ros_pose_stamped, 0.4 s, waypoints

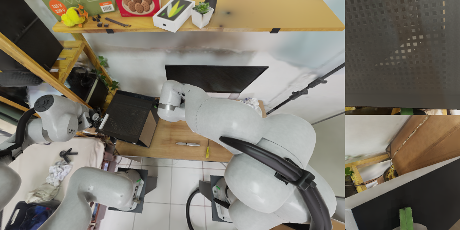R 467 170 247, 43 65 -62, -33 -53 -78, 0. L 338 495 279, 24 4 -97, -95 21 -23, 0. Camera 66 3 971, 43 7 -90, 8 -100 -4
right_pose: {position: {x: 0.4669, y: 0.1702, z: 0.2472}, orientation: {x: -0.864, y: 0.254, z: -0.126, w: 0.416}}
right_gripper: {position: 0.0001}
left_pose: {position: {x: 0.3378, y: 0.4949, z: 0.2788}, orientation: {x: -0.626, y: 0.770, z: -0.063, w: 0.106}}
left_gripper: {position: 0.0000}

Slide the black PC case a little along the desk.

right_pose: {position: {x: 0.4795, y: 0.1732, z: 0.2483}, orientation: {x: -0.863, y: 0.252, z: -0.125, w: 0.419}}
right_gripper: {position: 0.0000}
left_pose: {position: {x: 0.3216, y: 0.4762, z: 0.2787}, orientation: {x: -0.663, y: 0.741, z: -0.059, w: 0.087}}
left_gripper: {position: 0.0001}
